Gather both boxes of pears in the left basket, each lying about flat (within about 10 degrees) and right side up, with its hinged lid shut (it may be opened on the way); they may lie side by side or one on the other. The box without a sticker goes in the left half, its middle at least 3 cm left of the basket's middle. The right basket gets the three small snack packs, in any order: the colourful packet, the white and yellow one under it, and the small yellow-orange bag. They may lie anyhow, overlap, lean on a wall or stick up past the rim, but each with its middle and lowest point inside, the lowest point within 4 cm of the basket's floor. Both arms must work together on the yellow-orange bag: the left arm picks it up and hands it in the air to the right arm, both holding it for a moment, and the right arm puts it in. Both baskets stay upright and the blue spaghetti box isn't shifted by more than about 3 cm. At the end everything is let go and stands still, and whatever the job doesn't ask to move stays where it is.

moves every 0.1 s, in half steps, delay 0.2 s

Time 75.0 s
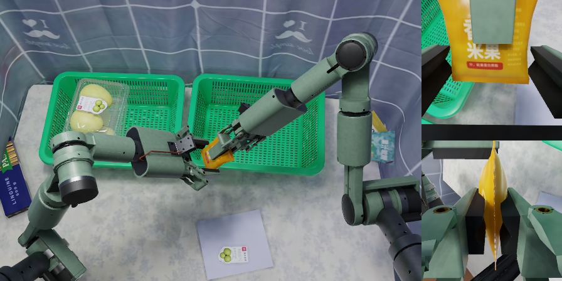C565 R503732353433571478567571521008e573729322 L502737352568570521530500405059e413744313

R500498500500500500495
R500500500500500500505
hold
hold
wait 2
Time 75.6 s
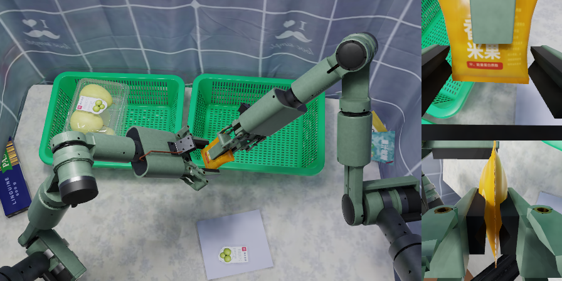C565 R503732353433571478567571521008e573729322 L502737352568570521530500405059e413744313

L500500500500500500516
L500500500500500500516
L500500500500500500514
L500500500500500500505
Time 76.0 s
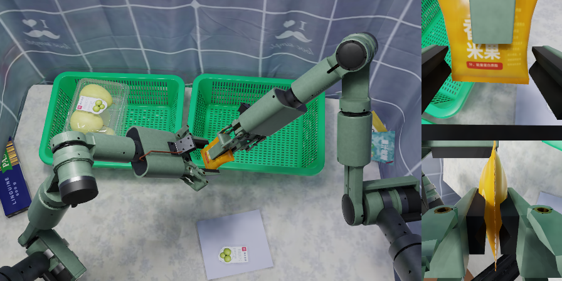C565 R503732353433571478567571521008e573729322 L502737352568570521530500405066e413744313

hold
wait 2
L484482495
L467464489
L447454484e458472550
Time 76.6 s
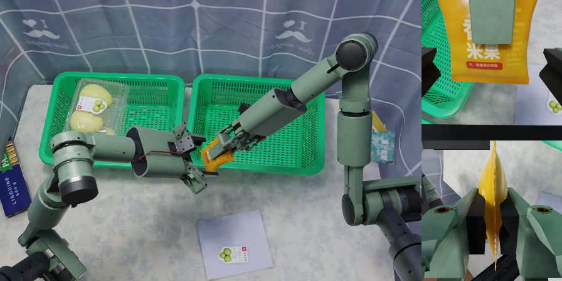C565 R503732353433571478567571521008e573729322 L501737352568571521530500405074e412744314

L435452481e443468559
L441462485
L451470488
L474484493e479484521
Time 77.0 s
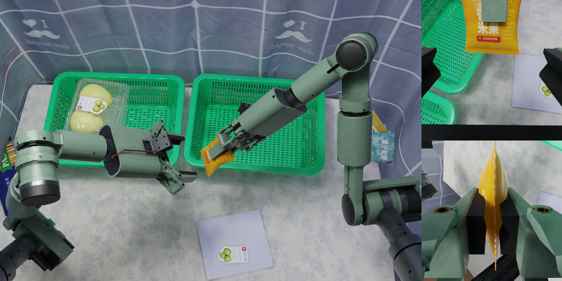C565 R503732353433571478567571521008e573729322 L490728349568571521530499405074e406740322

L494496500e483490515
hold
hold
hold
